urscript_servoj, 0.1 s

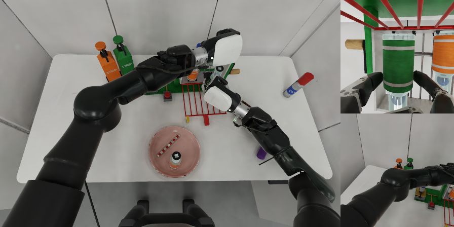R joints -29 -38 36 16 -124 6 -29, 557 -201 122, 98 -15 -13, 15 99 0, 41, tips 5 118 185, 6 181 179, 0 118 110, -25 125 117, -49 124 113. L joints -83 3 -75 48 78 -7 12, 613 -190 240, 86 -9 -51, -10 -100 2, 36, tips 5 122 190, 5 176 186, 10 119 114, 34 124 118, 58 125 113. Camera 151 2 717, 40 -3 -92, -2 -100 3
servoj([-0.5087, -0.6583, 0.6354, 0.2857, -2.1693, 0.1100, -0.5122]) # right
rq_move(151) # right
set_thumb([0.005, 0.118, 0.185]) # right
set_index([0.006, 0.181, 0.179]) # right
set_middle([0.000, 0.118, 0.110]) # right
set_ring([-0.025, 0.125, 0.117]) # right
set_little([-0.049, 0.124, 0.113]) # right
servoj([-1.4409, 0.0518, -1.3081, 0.8391, 1.3618, -0.1299, 0.2074]) # left
rq_move(160) # left
set_thumb([0.005, 0.122, 0.190]) # left
set_index([0.005, 0.176, 0.186]) # left
set_middle([0.010, 0.119, 0.114]) # left
set_ring([0.034, 0.124, 0.118]) # left
set_little([0.058, 0.125, 0.113]) # left

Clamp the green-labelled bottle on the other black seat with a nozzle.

servoj([-0.5105, -0.6595, 0.6319, 0.2882, -2.1706, 0.1197, -0.5191]) # right
rq_move(255) # right
set_thumb([0.004, 0.118, 0.185]) # right
servoj([-1.4466, 0.0224, -1.3176, 0.9166, 1.3708, -0.1374, 0.2552]) # left
rq_move(142) # left
set_thumb([0.004, 0.122, 0.190]) # left
